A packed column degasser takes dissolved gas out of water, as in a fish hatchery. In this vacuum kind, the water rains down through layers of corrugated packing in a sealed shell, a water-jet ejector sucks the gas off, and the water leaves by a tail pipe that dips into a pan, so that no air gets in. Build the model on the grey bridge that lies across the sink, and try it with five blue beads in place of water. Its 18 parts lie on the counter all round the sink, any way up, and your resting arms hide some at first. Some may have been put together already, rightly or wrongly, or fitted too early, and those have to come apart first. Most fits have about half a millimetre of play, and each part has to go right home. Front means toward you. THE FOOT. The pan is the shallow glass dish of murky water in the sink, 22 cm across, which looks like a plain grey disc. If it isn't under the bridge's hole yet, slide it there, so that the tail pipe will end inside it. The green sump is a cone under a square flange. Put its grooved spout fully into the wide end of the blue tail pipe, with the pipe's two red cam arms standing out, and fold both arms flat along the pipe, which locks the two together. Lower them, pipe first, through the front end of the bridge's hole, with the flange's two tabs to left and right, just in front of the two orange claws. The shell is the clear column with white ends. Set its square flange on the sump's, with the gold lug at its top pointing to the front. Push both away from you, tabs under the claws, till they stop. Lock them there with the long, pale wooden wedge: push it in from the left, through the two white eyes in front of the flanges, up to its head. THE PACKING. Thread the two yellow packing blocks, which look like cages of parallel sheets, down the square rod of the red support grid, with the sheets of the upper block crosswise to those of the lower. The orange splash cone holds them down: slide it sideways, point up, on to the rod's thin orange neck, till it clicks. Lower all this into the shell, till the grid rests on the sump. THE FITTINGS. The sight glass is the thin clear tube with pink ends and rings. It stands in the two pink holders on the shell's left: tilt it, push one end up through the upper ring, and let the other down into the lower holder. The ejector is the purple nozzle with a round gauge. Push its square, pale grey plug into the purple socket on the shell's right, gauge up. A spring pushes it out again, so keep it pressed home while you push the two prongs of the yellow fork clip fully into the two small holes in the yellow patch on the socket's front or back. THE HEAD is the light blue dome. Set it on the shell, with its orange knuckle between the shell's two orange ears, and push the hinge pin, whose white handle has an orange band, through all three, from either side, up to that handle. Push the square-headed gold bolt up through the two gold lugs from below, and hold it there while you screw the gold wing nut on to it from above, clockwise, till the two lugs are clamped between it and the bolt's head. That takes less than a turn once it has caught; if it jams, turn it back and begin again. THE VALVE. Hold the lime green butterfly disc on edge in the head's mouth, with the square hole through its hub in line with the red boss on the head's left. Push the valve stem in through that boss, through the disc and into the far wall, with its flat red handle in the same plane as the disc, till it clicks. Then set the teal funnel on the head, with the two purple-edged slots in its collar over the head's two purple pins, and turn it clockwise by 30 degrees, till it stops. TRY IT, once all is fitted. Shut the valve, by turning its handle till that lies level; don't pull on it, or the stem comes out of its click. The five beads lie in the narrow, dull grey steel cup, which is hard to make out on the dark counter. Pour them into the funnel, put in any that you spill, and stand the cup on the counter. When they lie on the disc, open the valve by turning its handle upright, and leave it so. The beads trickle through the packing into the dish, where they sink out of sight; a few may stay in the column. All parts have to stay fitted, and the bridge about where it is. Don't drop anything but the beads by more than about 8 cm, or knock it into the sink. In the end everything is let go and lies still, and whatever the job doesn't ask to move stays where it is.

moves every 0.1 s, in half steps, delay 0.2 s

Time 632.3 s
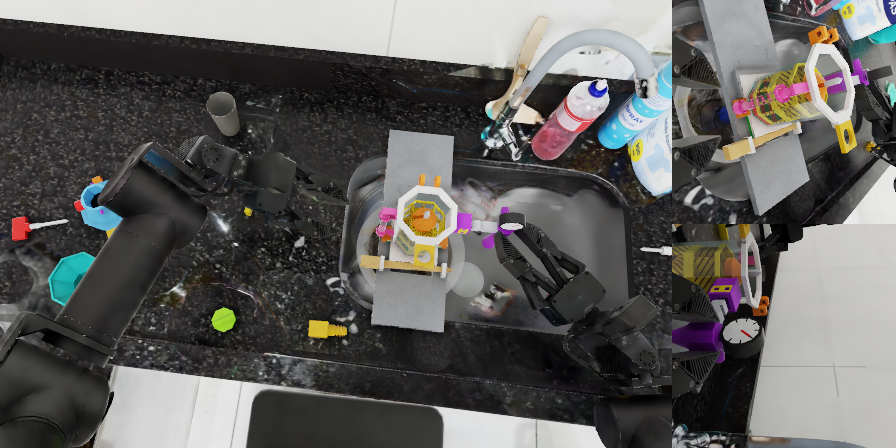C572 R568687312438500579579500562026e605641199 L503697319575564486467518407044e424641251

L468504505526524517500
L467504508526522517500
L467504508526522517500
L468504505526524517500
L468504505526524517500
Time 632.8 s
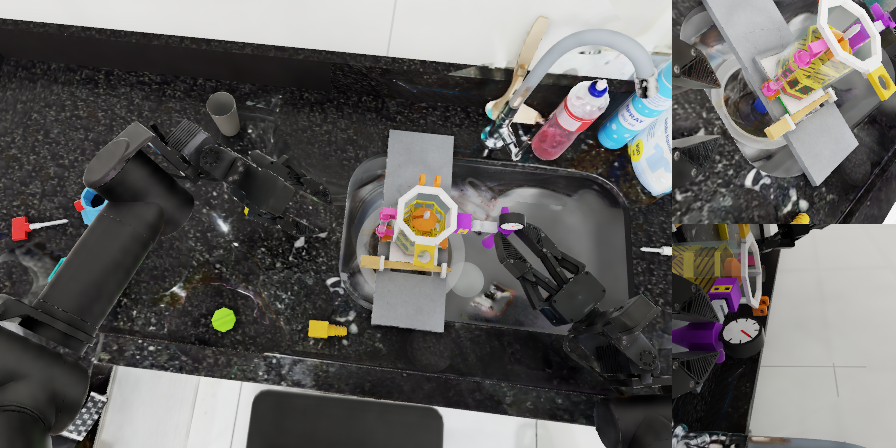C572 R568687312438500579579500562026e605641199 L495699320563577488448530420044e420637254

L468504505526522517500
L468504505524522518500
L470506505524524518500
L471504507526524517500
L468504505526524517500
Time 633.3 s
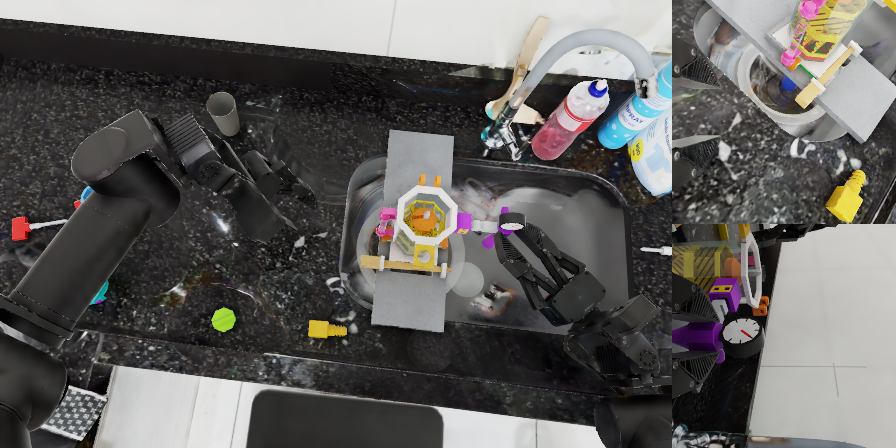C572 R568687312438500579579500562026e605641199 L486701321546588496427536442044e414633255

L468504503526524517500
L468506503524524518500
L470506501524524518500
L468506503524522518500
L468506501524522516500
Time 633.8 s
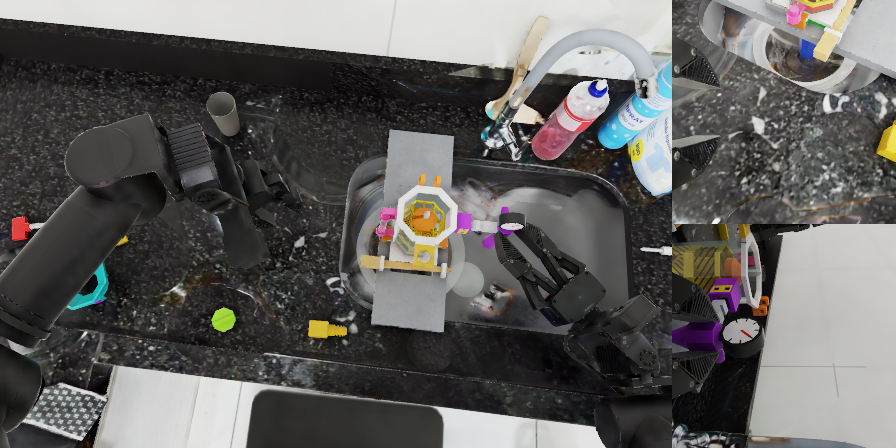C572 R568687312438500579579500562026e605641199 L479702323533594509412534468044e409630254

L468508499524524518500
L468508497524524518500
L470508497524524518500
L468510497522524518500
L470510497522524518500
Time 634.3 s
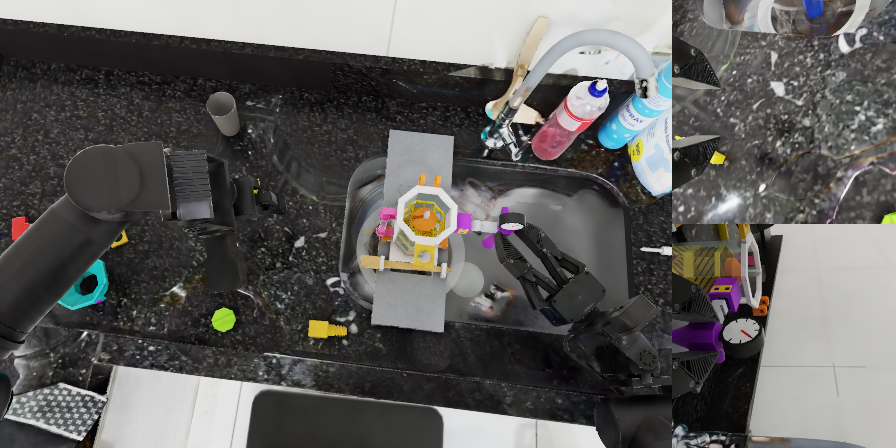C572 R568687312438500578579500562026e605641199 L471703325522594525403524493044e404626251

L472508497522522516500
L475508495518518514500
L479508494513514511500
L489506495507508505500
L489506495507508505500
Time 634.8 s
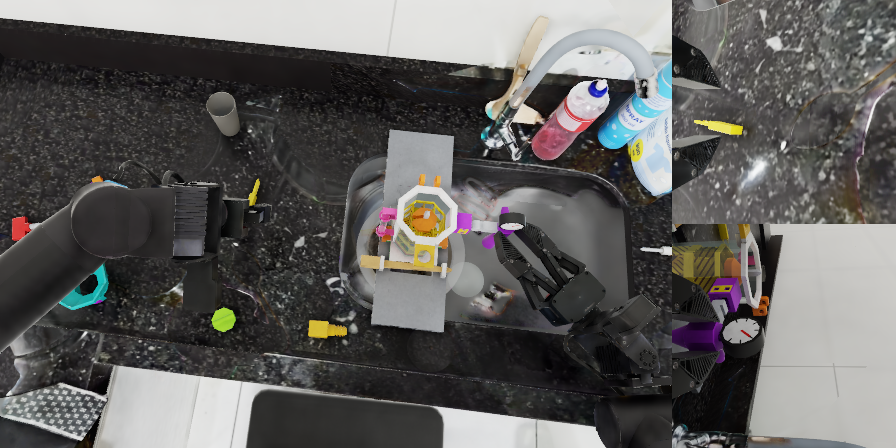C572 R568687312438500578578500562026e605641199 L464705326515590540402510514044e398623248

L488504499511510507500
L486506498511510509500
L486506498509510509500
L492506497507508505500
L496504496
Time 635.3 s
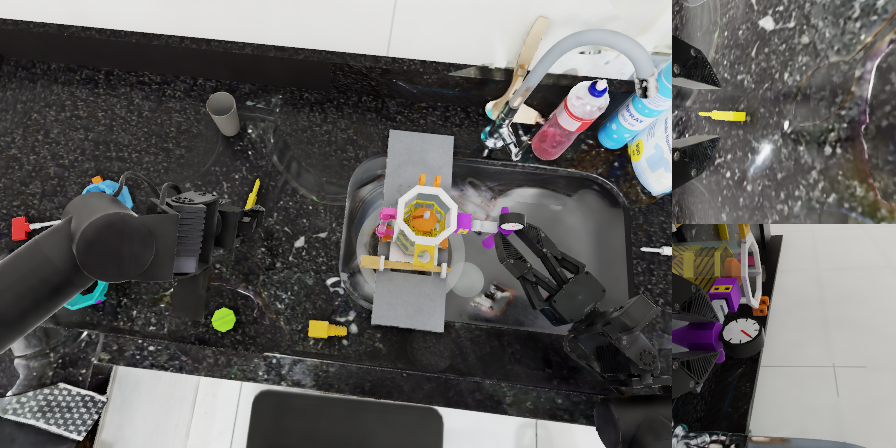C572 R568687312438500578578500562026e605641199 L460705326513587547403503522044e396622245

L499504494
L500502498
hold
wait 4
L501514508500500502480
L503528514500502502480
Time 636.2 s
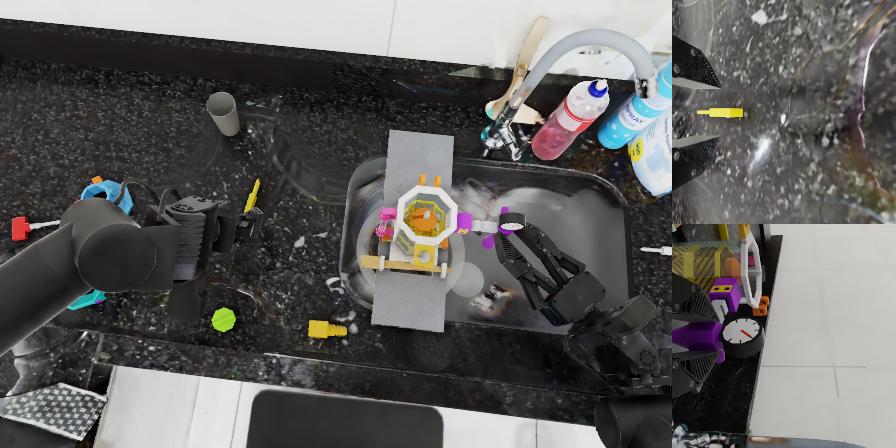C572 R568687312438500578578500562026e605641199 L460706326513587548403501525044e395621244

L509522509500502498484
L509518509500500498494
L505518512
L509518511
L507508507
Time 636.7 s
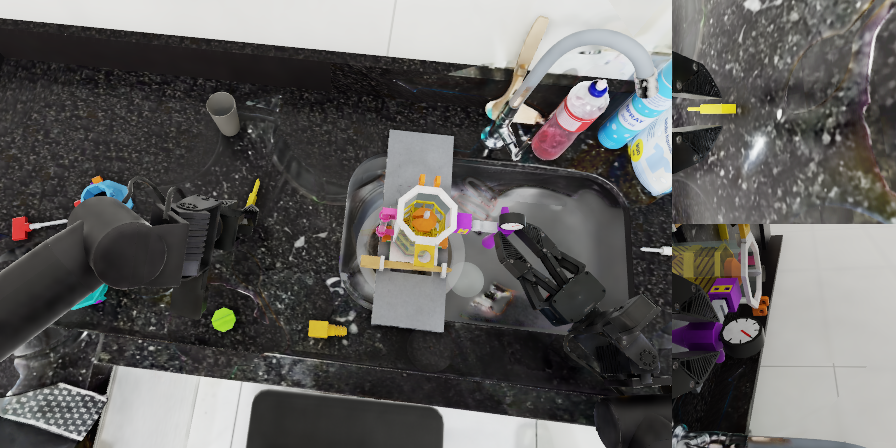C572 R568687312438500578578500562026e605641199 L459711328513587548403500526025e397623246

L507506507
L507510507
L507514507
L509512507
L507510507
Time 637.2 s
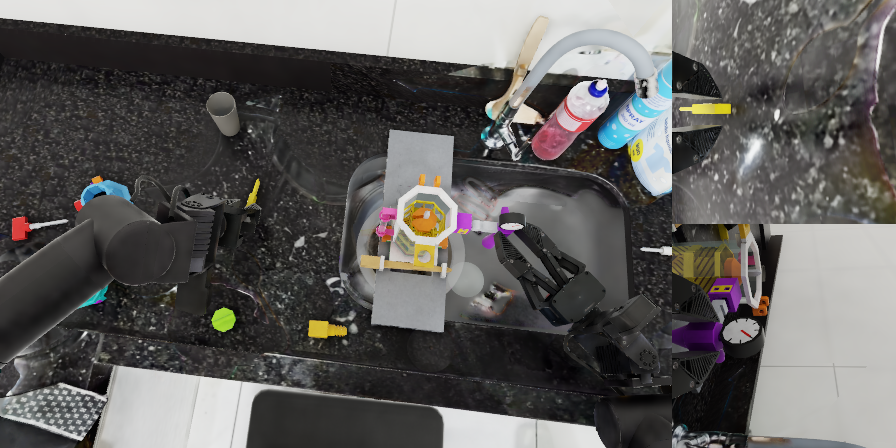C572 R568687312438500578578500562026e605641199 L460714330513587548403500526025e399625247

L507504505
L506500503
L506498501
L504500500
hold
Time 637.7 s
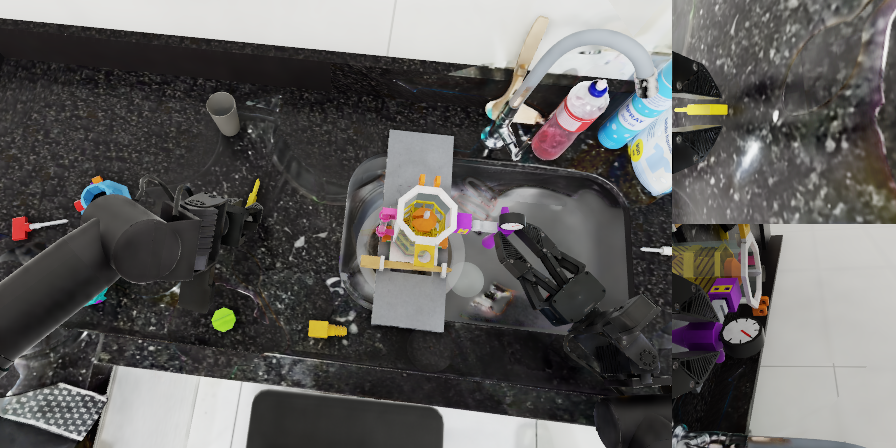C572 R568687312438500578578500562026e605641199 L460716331513587548403500526025e400626247

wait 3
L502500500500500500475
L502500500500500500475
L502500500500500500484
L500500500500500500491
L500500500500500500491
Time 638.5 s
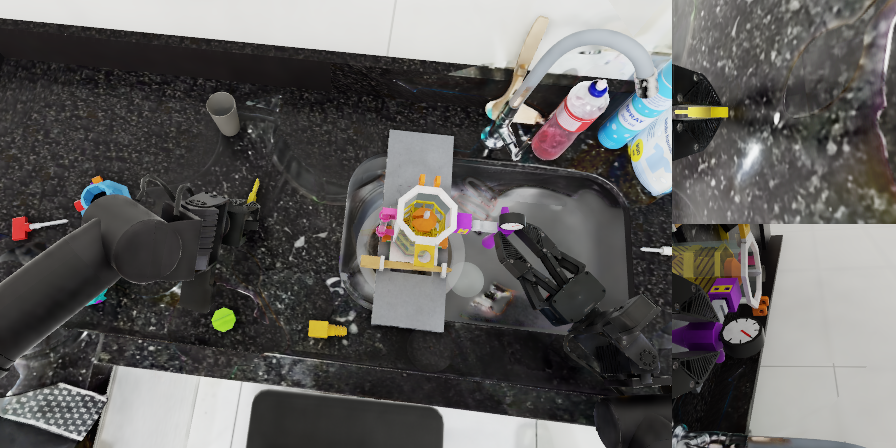C572 R568687312438500578578500562026e605641199 L461715331513587548403500525010e400626247

L500500500500500500491
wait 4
L502472500
L504442498
L523416491502498500491
L542406481502496502491
L563406471500496500491
L569406470502496498491
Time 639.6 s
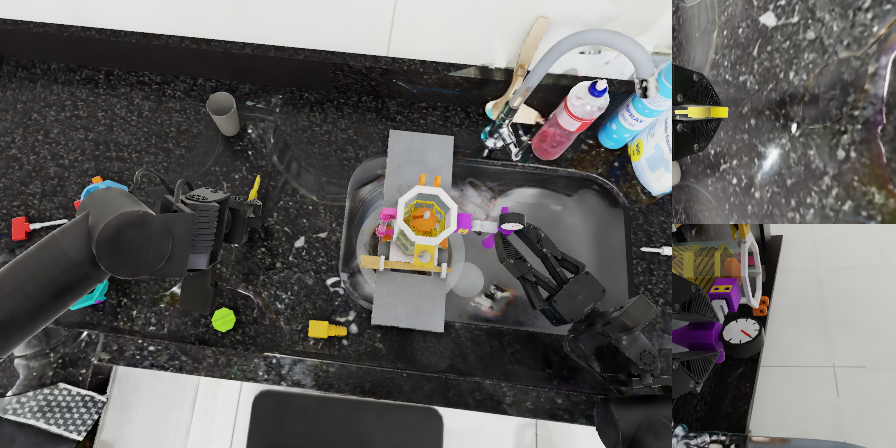C572 R568687312438500578578500562026e605641199 L463707329512587548403500524010e399624248

L575410470502496498491
L577414468502496498491
L587420465504496498491
L594430460502496498491e563540521
L592450460
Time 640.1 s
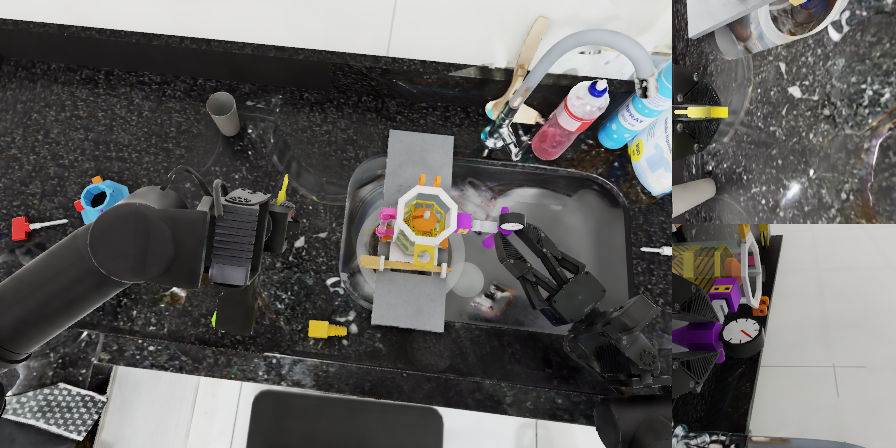C572 R568687312438500578578500562026e605641199 L480683319507587548402498518010e405627251

L581464469
L571472470500500496491
L548480481
L550486479500500498491e529500525
L556486476502496500491e537500530
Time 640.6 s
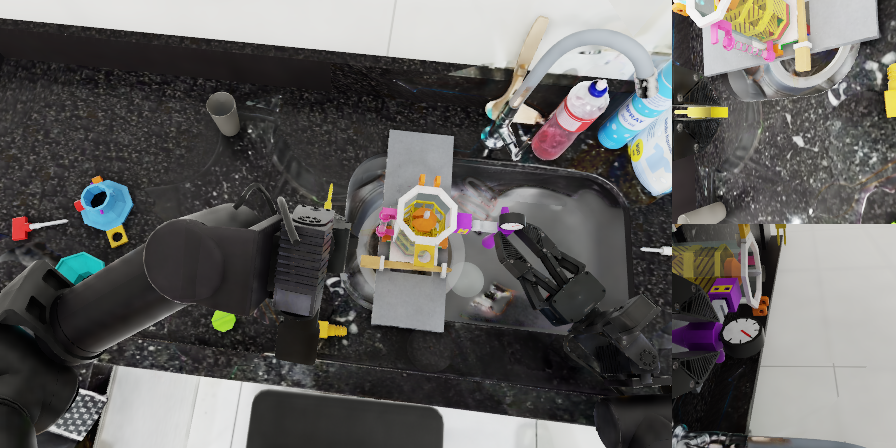C572 R568687312438500578578500562026e605641199 L498673310507587548401499516010e418635256

L571482472
L550488481
L550494481
L556498478500498502491e532474551
L571496470e538454574
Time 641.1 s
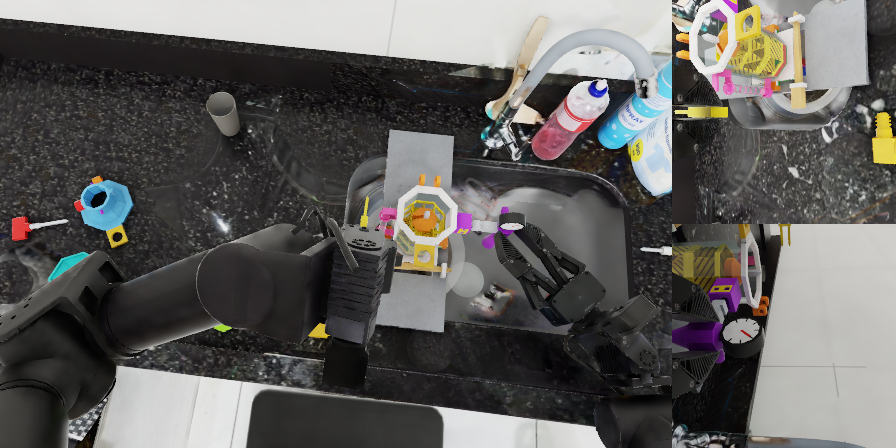C572 R568687312438500578578500562026e605641199 L511671304507587549401500515010e428636260

L543492489
L545492491504500500491
L556500480
L569500472e564454557
L545496487e545458545
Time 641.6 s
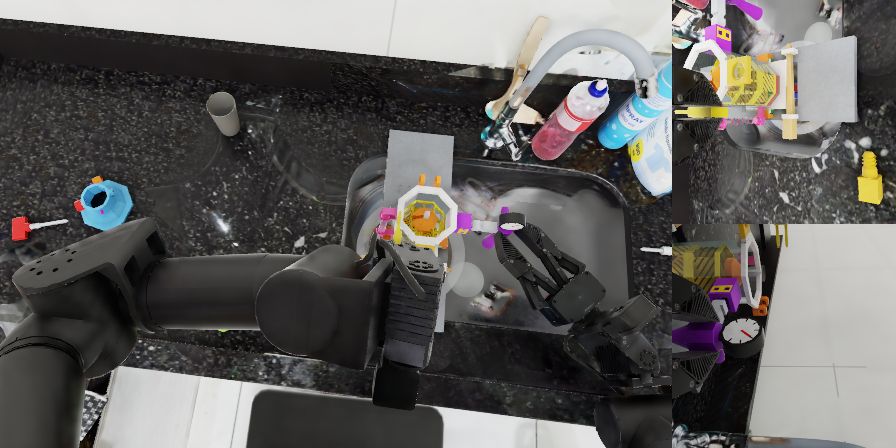C572 R568687312438500578578500562026e605641199 L524671298506587548401500512010e436631271

L545498491504500502491
L557508484
L571512472e578488512
L547506485e552480517
L536522494
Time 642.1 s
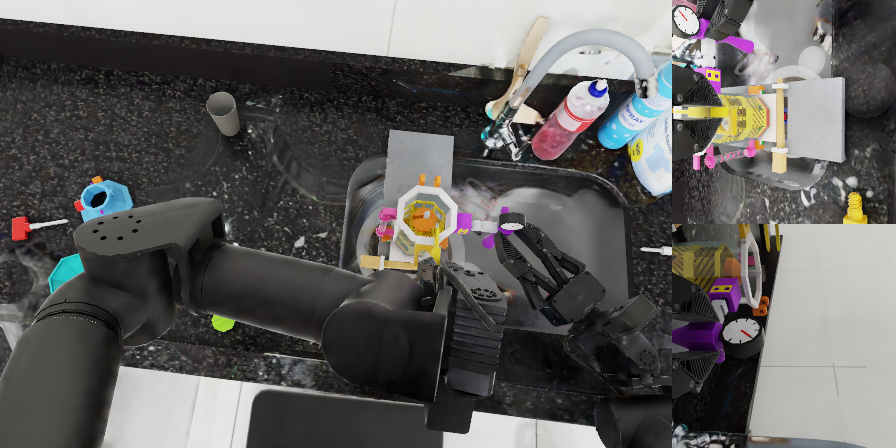C572 R568687312438500578578500562026e605641199 L538673293505587549401500511010e450626277

L532538501
L532544495498498502491
L525536493e530496499
L516522496e521490506
L507514509
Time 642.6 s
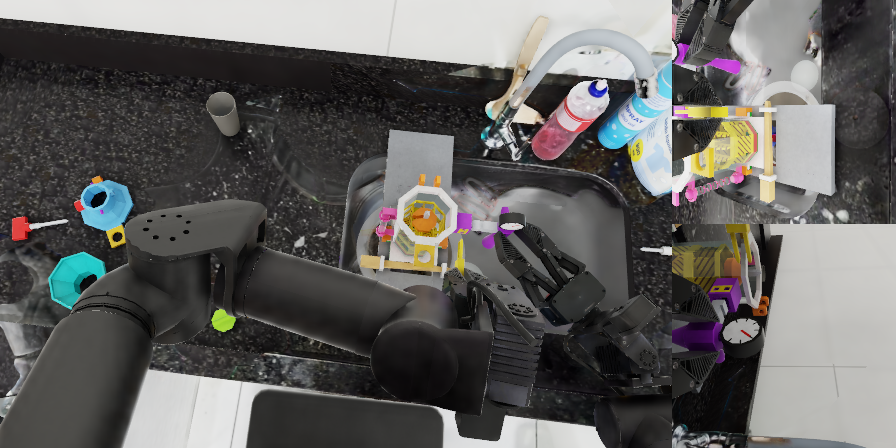C572 R568687312438500578578500562026e605641199 L547680290505587548401500511010e459625278

L506514517
L504514518
L501512514
L501510512
L503510512e505484510
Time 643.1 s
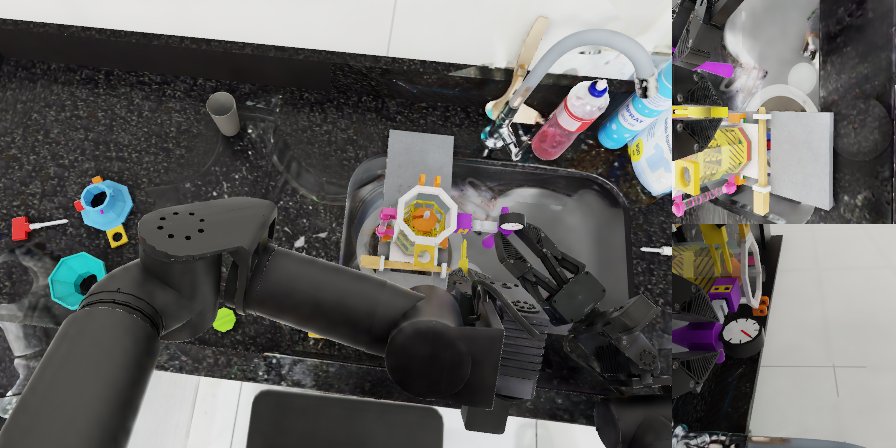C572 R568687312438500578578500562026e605641199 L549684292505587548401500511010e461624278

L503510512e507484511
L501506514
L501502508
hold
hold
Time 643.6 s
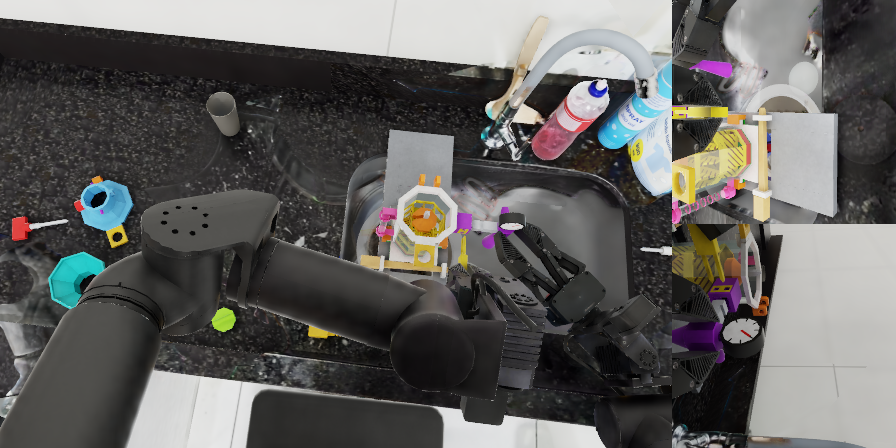C572 R568687312438500578578500562026e605641199 L550687294505587548401499511010e462622279

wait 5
R498500500498502498490
R498498502
R496502496
R496504498
R496504498
R492504499
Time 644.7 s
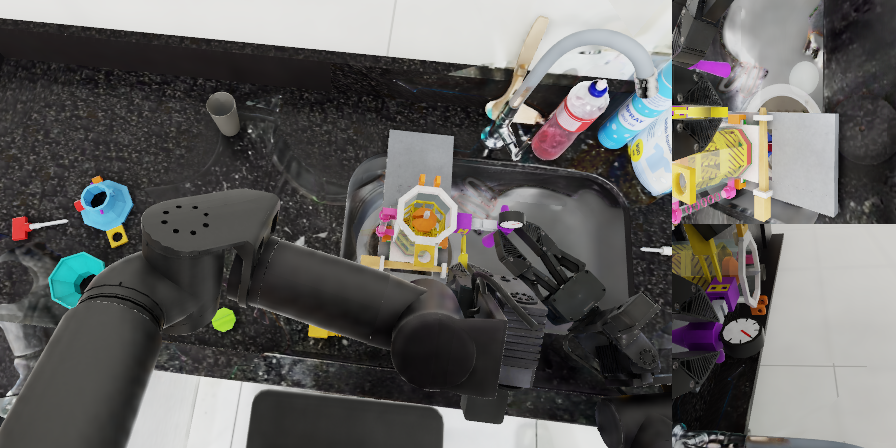C572 R568687313439501579579500561026e606640198 L550687295505587549401499511010e462622279

R492504499
R490504499
R490502501
R488502499
R486502500
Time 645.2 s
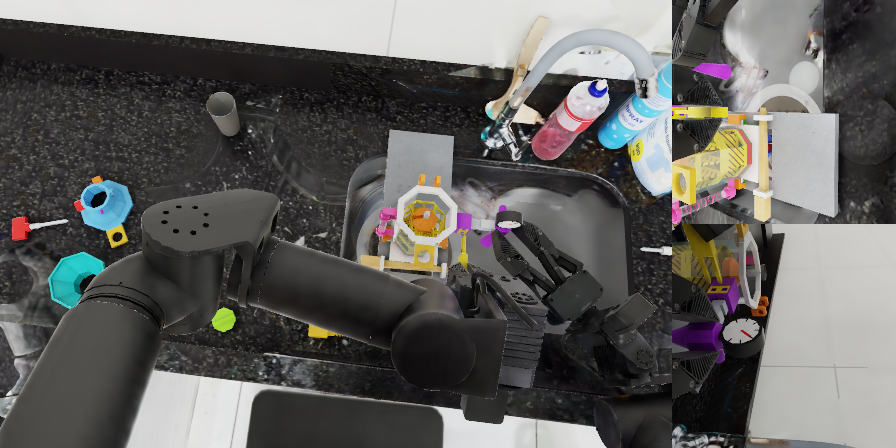C572 R567687313439501579579500561026e605640198 L550687295505587549401499511010e462622279

R482502502
R482500502
R484500502
R484500502
R484500502
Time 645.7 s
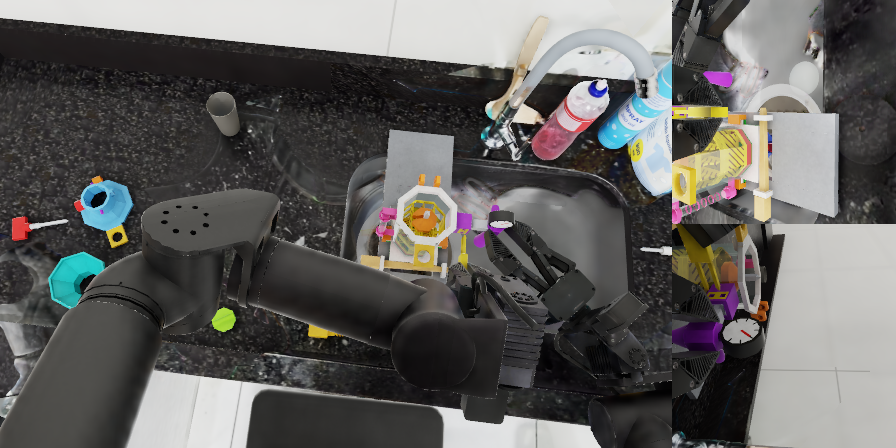C572 R564687313439501579579500561026e605641198 L550687295505587549401499511010e462622279

R488500501
R490502501
R490500501
R490500501
R490500501
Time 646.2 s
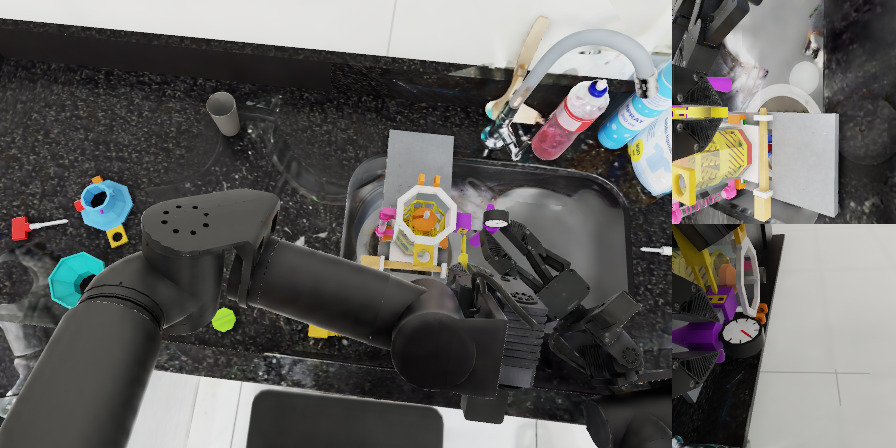C572 R562687313439501579579500561026e604641198 L550687295505587549401499511010e462622279

R492500501
R494500501
R494500501
R494500501
R494500501
R496500500
R496500500
R496500500
R498500498
hold
hold
hold
hold
R496500500
R496500500
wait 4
L496500504
L495500509502500498491
L495500509
L494500505
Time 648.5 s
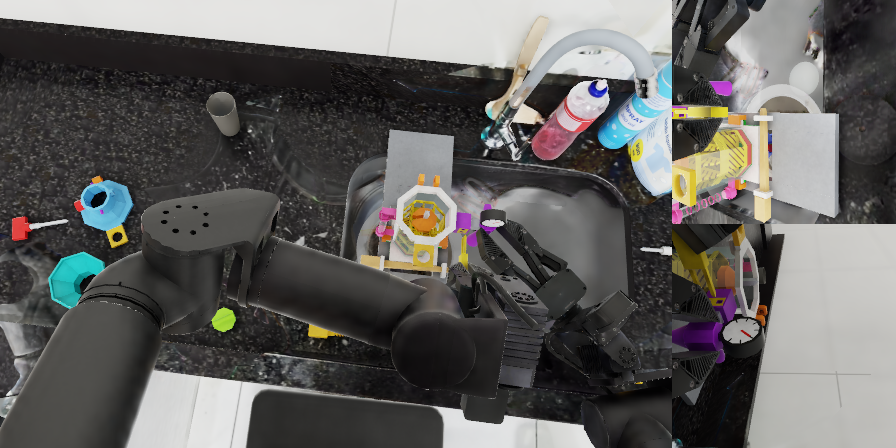C572 R561687314439501579579500561026e604641197 L550687295505587549401500511010e462622279

hold
hold
hold
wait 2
L498502502
L500502504
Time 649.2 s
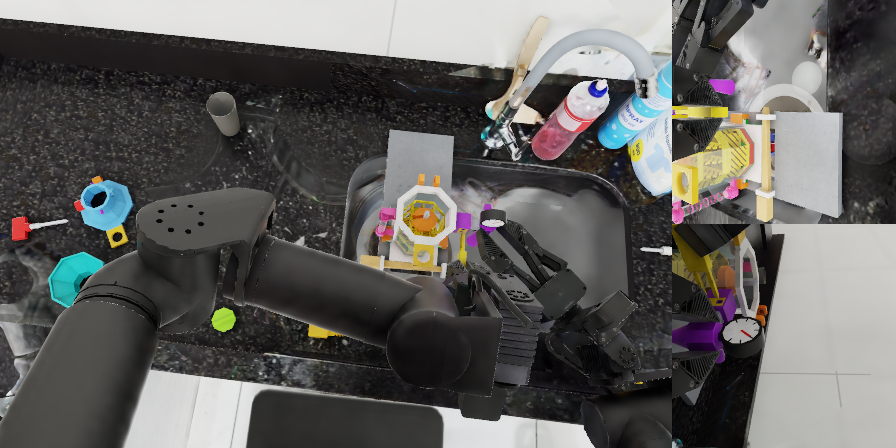C572 R561687314439501579579500561026e604641197 L549687296506587549401500511010e461622280

L501500506
L501500508
L501502508
L501500508
L501500506e503486508
L501500510e503484510
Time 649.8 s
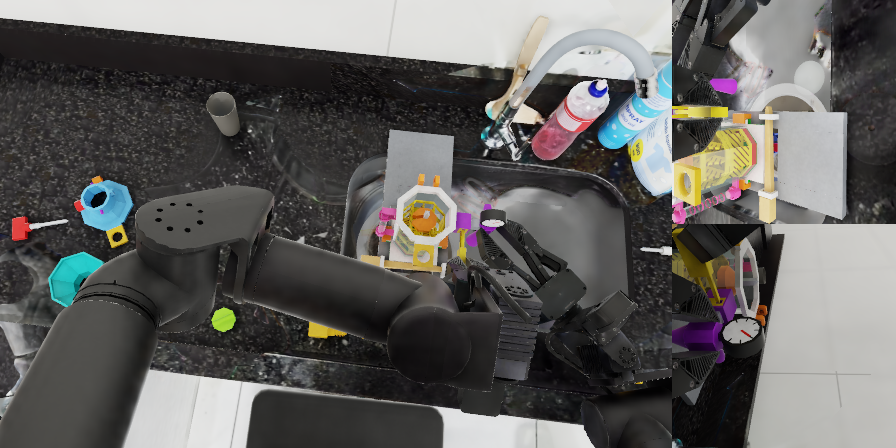C572 R561687314439501579579500561026e604641197 L549687297506587549401500511010e461621280

L502500516
L501500510
L501500508
L501502512
L501502510
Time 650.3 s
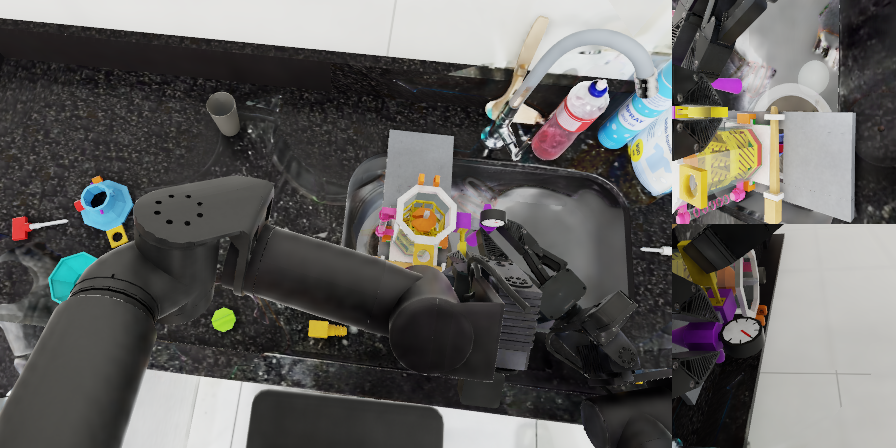C572 R561687314439501579579500561026e604641197 L550687300506587549401500511010e461619281

L501500510
L501502512
L501502510
L501502508
L501502510
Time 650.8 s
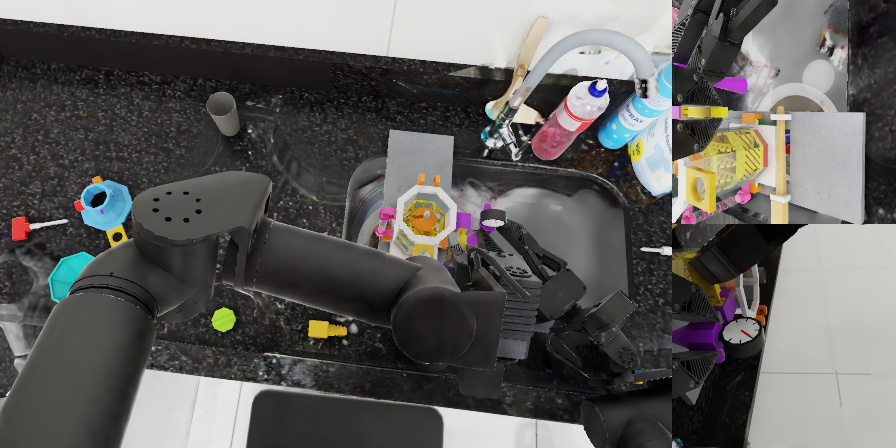C572 R561687314439501579579500561026e604641197 L550687302506587550401500511010e461618282

L501502508
L500502504
L500502504
L501502506
L500502504
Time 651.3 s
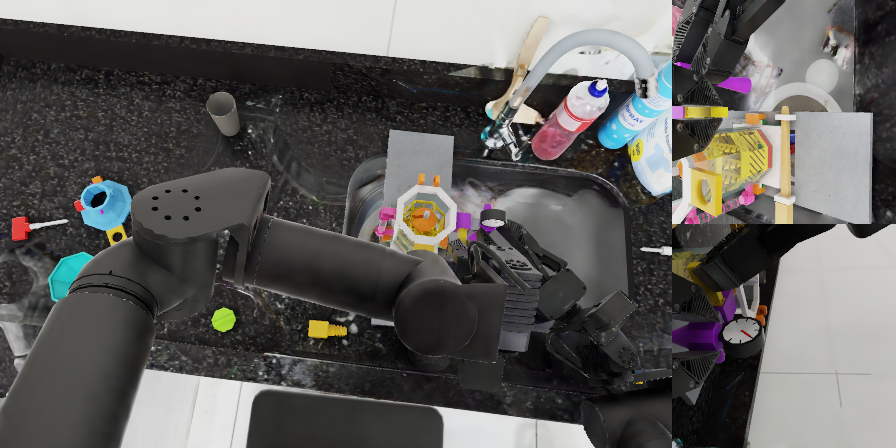C572 R561687314439501579579500561026e604641197 L550687304506587550401500511010e462618282

hold
hold
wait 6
R496500498500500500523 L500502504500500500514
R496500498500500500523 L500502504500500500508
R498502498500498500519 L500500502500500500506
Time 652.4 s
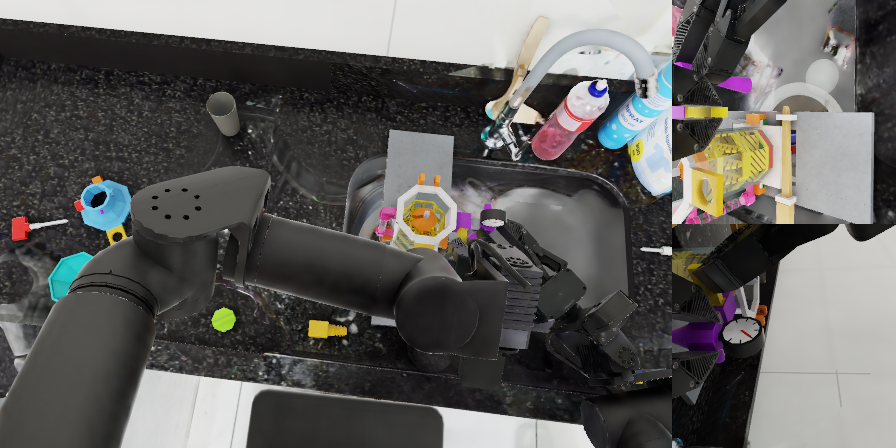C572 R561687314439501579579500561027e604641197 L550687305506587549401500511010e462617282

R502504498500500500508
hold
hold
hold
hold
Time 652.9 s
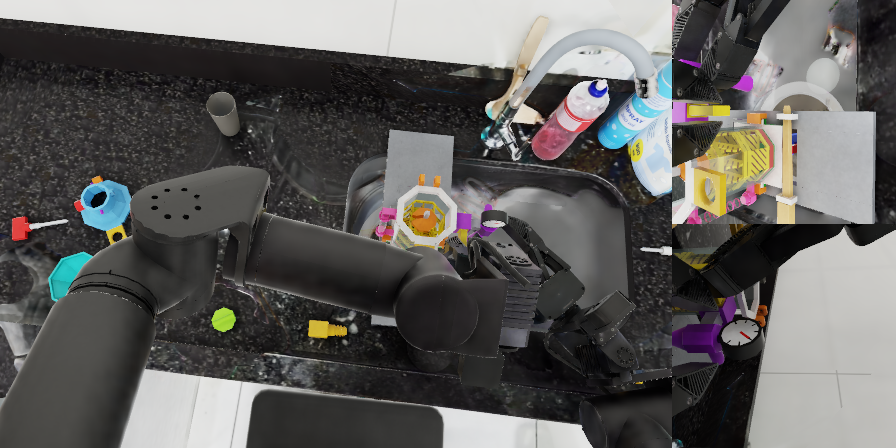C572 R561687314439501579579500561047e604641197 L550687305506587549401500511016e462617283

R514498480 L499480488
R530498461 L497460476
R552508458495498490500 L486450479498492496500
R567514467490496483500 L471452489497484492500
R573514486485492473500 L452464505495474487500
R572518498480490468500 L443476514492468483500
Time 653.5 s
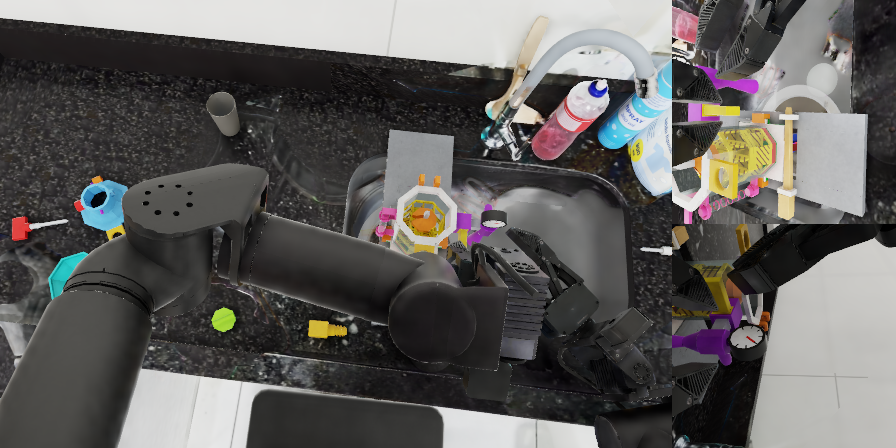C572 R566687307437504578578498563048e608637194 L549679301506587549400502508016e459617283

R573512506482488464500 L433486517492466483500e438500501
R571514504482488464500 L433488515492466483500e438496501
R571512508482490466500e548442513 L427490518492468485500
R572508510484490465500e540446516 L424490518492466485500
R572506510484490465500 L421496515492466483500
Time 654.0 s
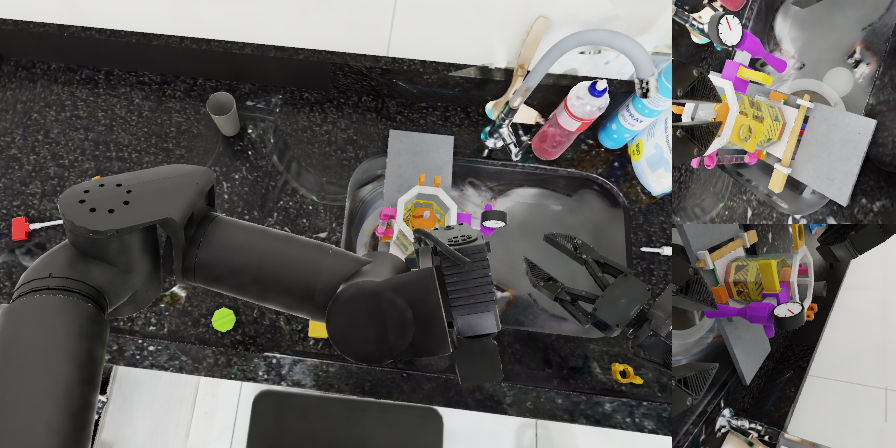C572 R580691306435531569570490571048e623623195 L537673304507588546403517483016e447617283

R572508510484488465500 L423500512492468483500
R547500511492494479500 L445502508493480491500e453490493
R545502511492496479500 L444502506493480491500e453484495
R555510504485492473500 L435498511495474488500
R549500511490494479500 L443502508495480492500
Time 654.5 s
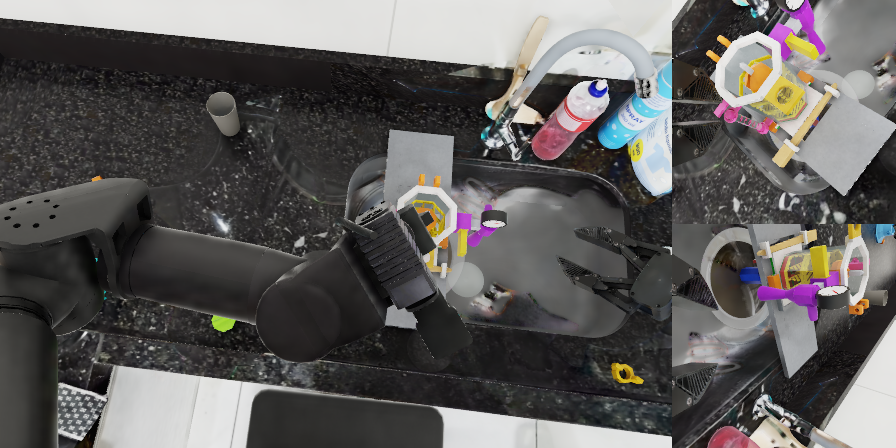C572 R595695307441557557558482579048e631612200 L520671309509590543415529456016e430618279

R548500513492494479500 L442504506495480490500
R553510506487492473500 L433502509493474487500
R548500513492494479500 L438506507493478491500
R548498513492494479500 L440504506493478491500
R557506508487494473500 L432504505493474487500e442486468
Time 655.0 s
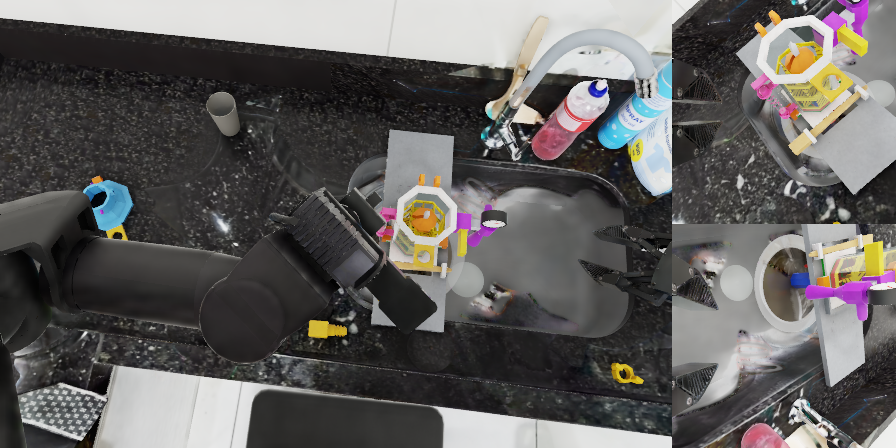C572 R606697307450574545548480586048e633607204 L506670312510590541429536440016e418617274

R549500511492496479500 L438504507495478488500e449484473
R548498513492494479500 L436506505493480491500
R557506508487494473500 L430504507493474487500
R546500513492496481500 L436504507495478490500
R544500513492496481500 L436506503493478491500
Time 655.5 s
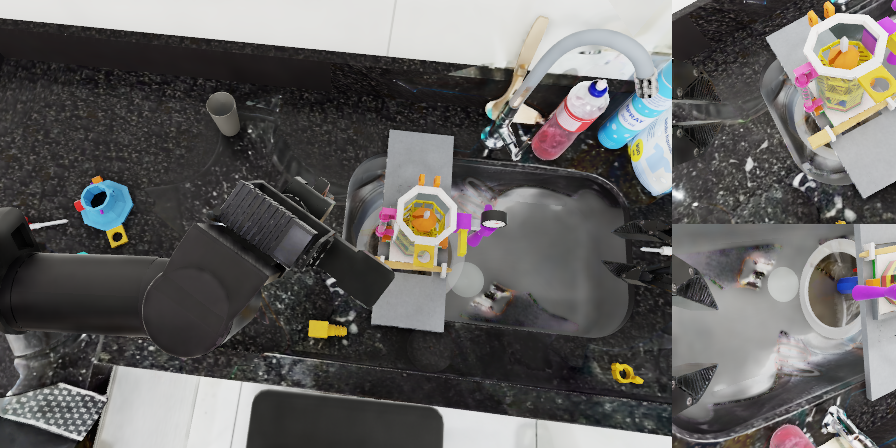C572 R617700307464587532537481591048e634607208 L492670315513591540446540426016e406614267

R555506508487494475500 L430504505493474487500
R543502511492494479500 L436504507495478490500
R544500513492494479500 L436506505493478491500
R553506508487494475500 L430504505491474487500
R544502513492496481500 L436502507495478490500
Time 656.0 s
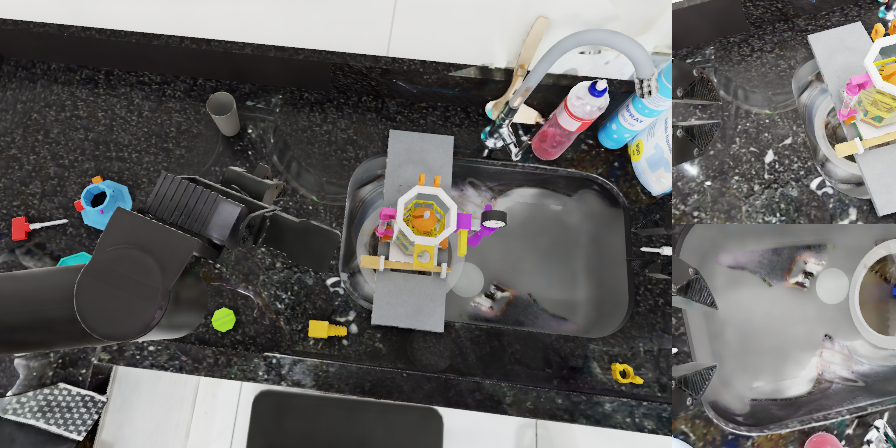C572 R628702308480596521526484595048e632608214 L478670317516591539466542416016e395611257

R543502511492496481500 L436504505495478490500
R553504508487494475500 L430506503491474487500
R541502510490494481500 L434504507493478491500
R539500512492494481500 L434504507495478490500
R553504508489492475500 L430506505493476489500
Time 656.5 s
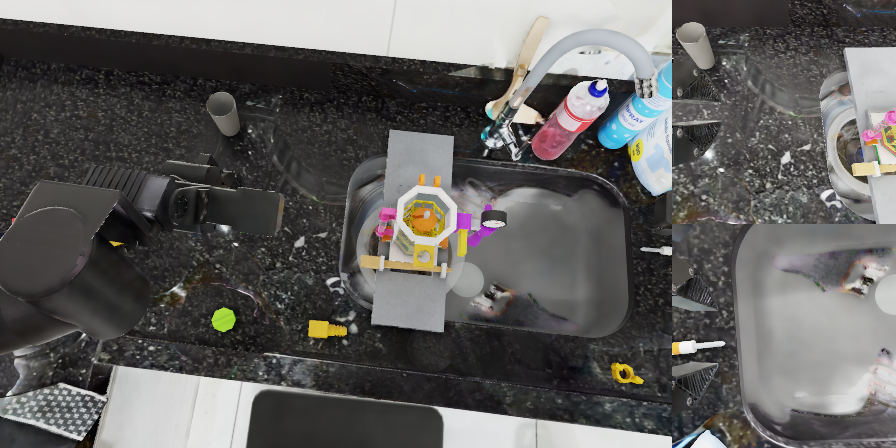C572 R639704308499600510517491598048e630611222 L463670320519591538489540409016e387604247

R541504508492494481500 L434504507493478493500e478470466
R541504508490496481500 L434508505493478491500e480466468
R553504506487494475500 L432512503493476487500
R539504510492494479500 L430510503493478493500
R519498508497498490500 L432514501491478493500
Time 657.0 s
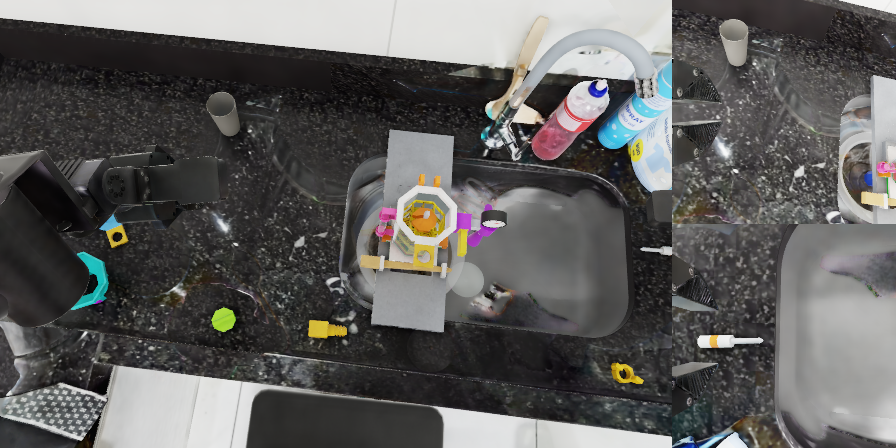C572 R649706309516599501510497599048e627612228 L451670323522590538508537407016e382597240

R506498503 L430516503491476489500
R506496501 L430512505493480493500
R506498501 L428516504493478495500
R506498501 L424522502491474491500
R506498501 L434518505493480493500
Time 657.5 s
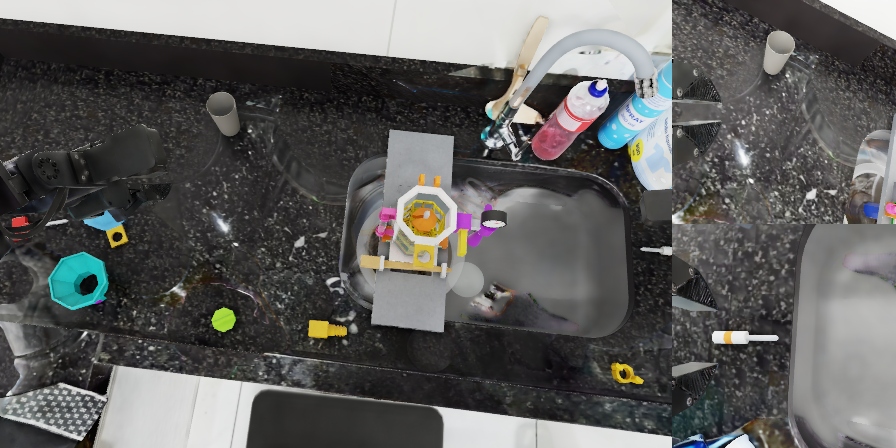C572 R654706310525597498506501600048e625613232 L435671326525589539532530410016e378577237

L434520507495480490500
L434526505493476487500
L434528503493478491500
L444530504495480490500
L440538502495478488500
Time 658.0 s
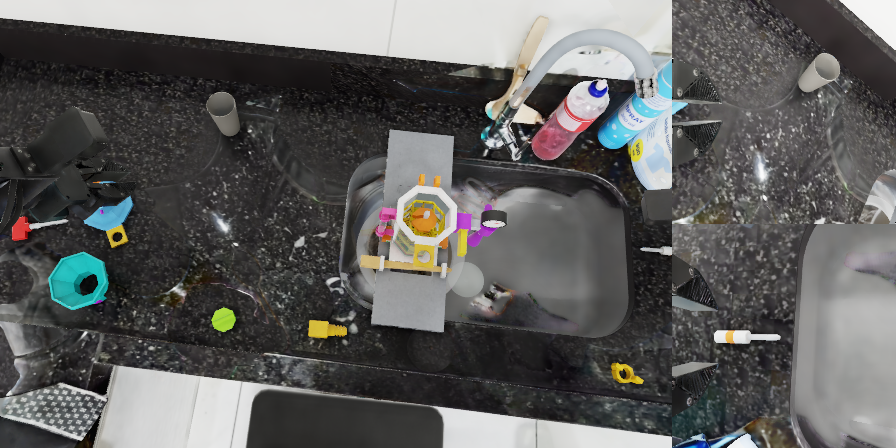C572 R654706310525597498506501600048e625613232 L419677328526588539552521417016e379571236

L442542500493478489500
L447548498493478487500
L450552499493478487500
L449556495493480489500
L469540495495486490500
